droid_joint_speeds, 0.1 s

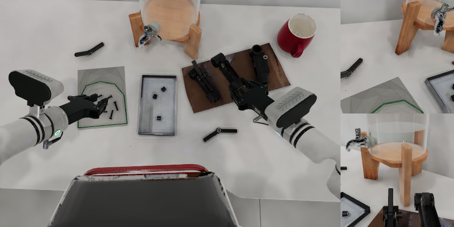R joints -5 101 -116 -70 133 23 -111, 399 -197 68, 73 46 -50, 53 -85 0, 30. L joints -7 -86 131 101 -38 -30 -19, 356 161 92, 54 -42 -73, -44 -88 18, 25. Camera 105 -15 796, 29 0 -96, -1 -100 0

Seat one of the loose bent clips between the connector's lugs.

[0.09, -0.26, -0.23, -0.25, -0.04, -0.10, 0.25, 1.00, -0.18, 0.08, -0.02, -0.17, -0.12, 0.00, 0.04, 0.58]
